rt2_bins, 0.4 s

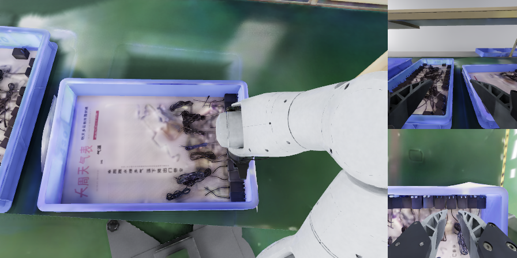R 263 -282 123, -7 -16 -98, -94 35 1, 24. L 360 410 262, 90 -35 -25, -36 -93 -2, 79. Camera 145 -59 868, 31 -17 -93, -35 -93 5

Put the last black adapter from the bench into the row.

0 132 137 144 128 128 128 177 128 128 128 128 128 128 0
